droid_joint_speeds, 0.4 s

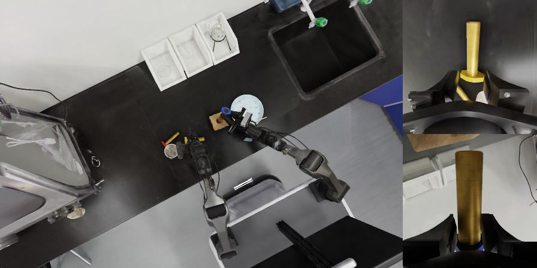R joints 26 142 -93 -8 -42 27, 590 10 134, 86 52 0, -49 80 34, 26. L joints -11 138 -119 7 59 -86, 542 224 58, 32 6 -95, -91 31 -28, 37. Camera 461 208 1237, 8 -4 -100, -45 -89 0

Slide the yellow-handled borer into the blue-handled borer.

[0.01, 0.00, 0.00, 0.00, 0.03, -0.02, 1.00, 0.00, 0.06, -0.07, 0.00, 0.03, 0.00, 0.59]
